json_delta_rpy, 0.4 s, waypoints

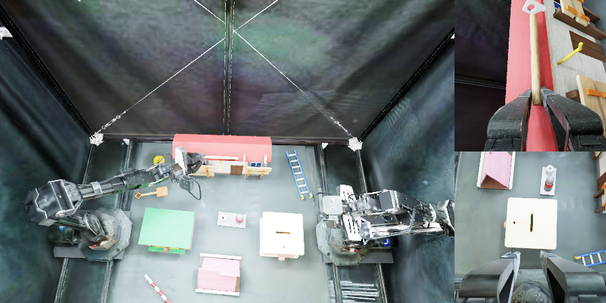R -4 -301 342, 0 46 -89, 100 0 0, 20. L 256 81 207, 48 -83 -29, -50 1 -87, 9. Camera -216 4 1238, 43 -1 -90, 2 -100 2

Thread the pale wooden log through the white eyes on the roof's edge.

{"right": {"position": {"x": 0.3, "y": 0.6, "z": -0.5}, "rotation": {"roll": 0.1, "pitch": 0.0, "yaw": 0.2}}, "left": {"position": {"x": 1.5, "y": -3.3, "z": -1.4}, "rotation": {"roll": 0.0, "pitch": 0.0, "yaw": 0.5}, "grip": 0.00}}
